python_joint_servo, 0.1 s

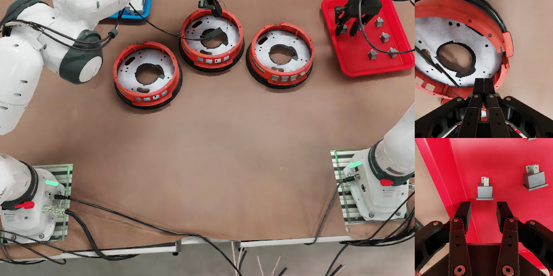R joints 22 22 -23 -128 13 139 -5, 505 -532 33, -13 2 -99, -9 -100 -1, 38. L joints -46 58 10 -56 -37 118 -95, 565 -76 106, -14 -37 -92, 94 -34 -1, 0. Camera -249 8 1085, 34 -2 -94, -7 -100 0
right.servo_j([0.383, 0.378, -0.403, -2.227, 0.235, 2.427, -0.093])
right.gripper.move(0.038)
left.servo_j([-0.795, 1.017, 0.179, -0.974, -0.638, 2.065, -1.662])
left.gripper.move(0.000)

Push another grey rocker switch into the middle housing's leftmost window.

right.servo_j([0.367, 0.406, -0.388, -2.206, 0.237, 2.439, -0.095])
